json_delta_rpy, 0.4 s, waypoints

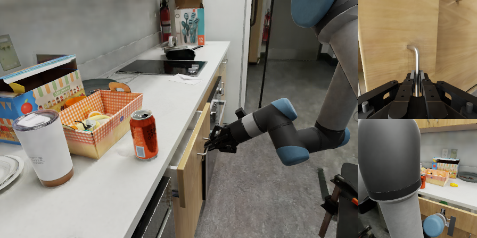R 603 -138 -108, 77 24 -59, -56 -17 -81, 7. Camera 291 492 381, 51 -72 -47, -83 -55 -5

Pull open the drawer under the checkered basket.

{"arm": {"position": {"x": -25.6, "y": -7.8, "z": 0.0}, "rotation": {"roll": 0.2, "pitch": 0.1, "yaw": -0.1}, "grip": 0.00}}
